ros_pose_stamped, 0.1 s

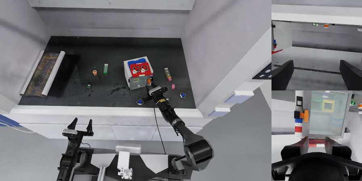R 414 -103 155, 87 46 -16, -48 87 -9, 35. L 187 282 90, 99 -8 -7, 7 100 -7, 86. Camera -86 -37 940, 51 2 -86, 6 -100 1
right_pose: {position: {x: 0.4141, y: -0.1031, z: 0.1554}, orientation: {x: -0.217, y: 0.728, z: 0.125, w: 0.638}}
right_gripper: {position: 0.0350}
left_pose: {position: {x: 0.1866, y: 0.2825, z: 0.0901}, orientation: {x: 0.004, y: 0.733, z: -0.049, w: 0.678}}
left_gripper: {position: 0.0858}

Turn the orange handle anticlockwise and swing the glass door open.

right_pose: {position: {x: 0.4223, y: -0.1126, z: 0.1324}, orientation: {x: -0.179, y: 0.710, z: 0.130, w: 0.668}}
right_gripper: {position: 0.0339}
left_pose: {position: {x: 0.1867, y: 0.2824, z: 0.0900}, orientation: {x: 0.004, y: 0.733, z: -0.049, w: 0.678}}
